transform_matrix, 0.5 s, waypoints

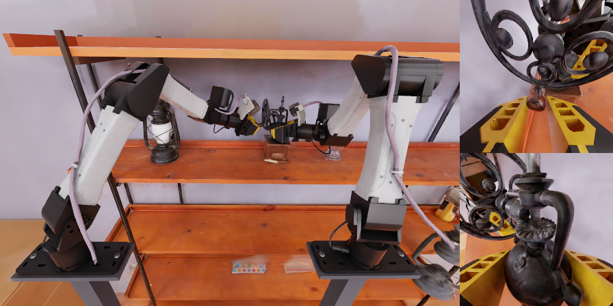R 444 -215 132, 64 76 -15, 76 -65 -2, 74. L 466 -127 136, 34 -89 -32, -92 -23 -32, 24. Camera -265 -11 412, 88 -2 -48, -1 -100 1
right matrix: 0.109 0.763 0.638 0.444 0.105 -0.647 0.755 -0.215 0.988 -0.015 -0.151 0.132; gripper: 0.074
left matrix: -0.207 -0.919 0.335 0.466 -0.400 -0.233 -0.886 -0.127 0.893 -0.318 -0.319 0.136; gripper: 0.024

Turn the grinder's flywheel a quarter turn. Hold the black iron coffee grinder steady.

right matrix: 0.103 0.769 0.631 0.442 0.111 -0.639 0.761 -0.215 0.988 -0.008 -0.151 0.131; gripper: 0.062
left matrix: -0.571 -0.679 0.462 0.487 -0.429 -0.232 -0.873 -0.124 0.700 -0.697 -0.159 0.149; gripper: 0.013
